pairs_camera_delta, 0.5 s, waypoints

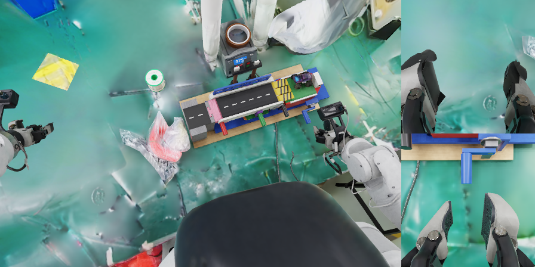R 404 -22 947, -18 -42 89, 95 -31 5, 32. L -457 -15 783, -3 -29 96, 100 -8 1, 66. Camera 1044, 0 -22 -98

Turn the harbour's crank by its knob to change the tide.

R: position x=-16 y=-31 z=+71 rotation rx=+4.8 ry=-3.2 rz=+0.5 grip=-1 | L: position x=+0 y=+0 z=+0 grip=-1
